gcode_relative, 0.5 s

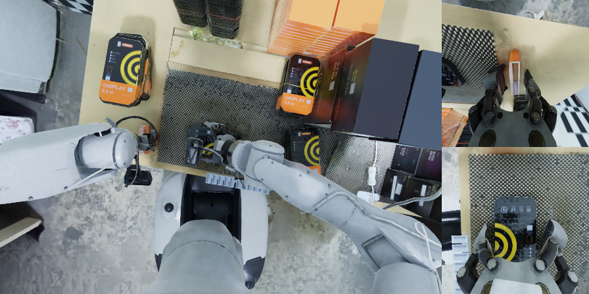R 299 13 12, 15 61 -78, 98 -16 6, 107. L 299 203 19, 0 0 -100, 3 100 0, 35. Camera 358 -30 717, -11 0 -99, 2 -100 0

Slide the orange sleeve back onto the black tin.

T1 G91 G1 X0.2 Y-0.2 Z-0.2 A0.0 B0.1 C-0.1 S75.4
T2 G91 G1 X-0.7 Y0.2 Z-0.4 A-0.2 B0.0 C-0.2 S19.4
